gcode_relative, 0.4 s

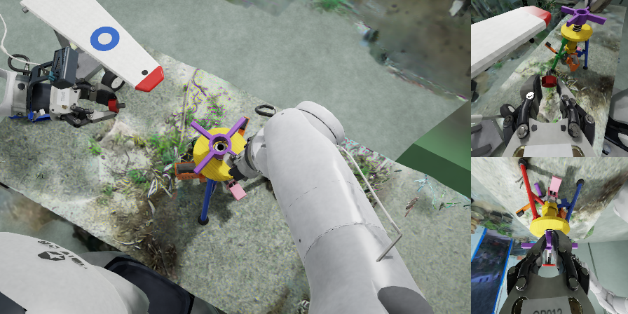R 413 -91 210, 7 38 -92, -98 19 0, 9. L 397 185 189, 48 -81 -34, -86 -51 0, 28. Camera 176 -213 956, 30 17 -94, 48 -88 0

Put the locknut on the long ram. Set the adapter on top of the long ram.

T1 G91 G1 X0.1 Y0.3 Z-5.6 A0.0 B0.0 C0.0 S0.0
T2 G91 G1 X0.0 Y0.0 Z0.0 A0.0 B0.0 C0.0 S0.0
